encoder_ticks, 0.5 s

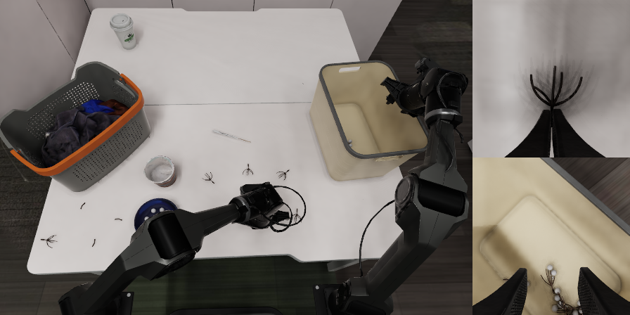R joints -21 119 -119 -2 65 21, 494 -501 256, 46 -18 -87, -64 -75 -18, 39. L joints -61 139 -105 -1 61 -62, 224 -104 21, 0 0 -100, 3 -100 0, 2. Camera -2 -2 866, 48 -5 -88, -3 -100 3
1805,3401,695,2027,2783,2289,39,1358,3624,855,2041,2747,1337,2

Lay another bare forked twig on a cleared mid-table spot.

1805,3401,695,2027,2783,2289,40,1358,3632,859,2043,2730,1342,24
